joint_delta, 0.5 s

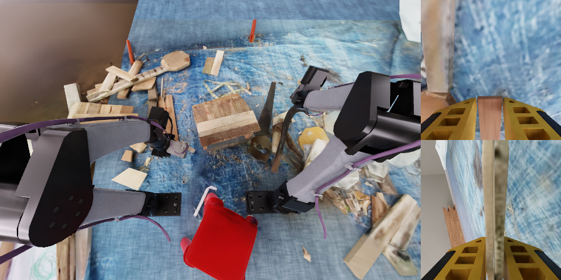R joints -17 120 65 24 27 106, 485 -456 106, 60 -65 -47, -32 35 -88, 11. L joints -8 95 37 -32 3 98, 222 193 13, 0 -5 -100, -96 27 -2, 23. Camera 56 20 596, 34 -2 -94, -2 -100 1

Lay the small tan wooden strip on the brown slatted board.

R500500500500500500489 L504380472467499504477
